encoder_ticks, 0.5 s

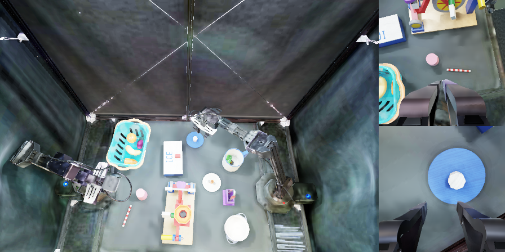R joints -40 34 -20 4 79 91, 308 -83 66, -8 -2 -100, 66 75 -7, 42. L joints -20 -46 23 3 90 -10, -50 297 305, -7 -39 -92, -98 19 0, 0. Camera -229 5 1247, 44 -1 -90, 2 -100 2
1587,2433,1822,2088,2947,3079,42,1817,1528,2309,2086,3073,1934,0

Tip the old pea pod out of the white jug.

1479,2325,1953,2156,2952,2989,42,1817,1528,2309,2086,3073,1934,0
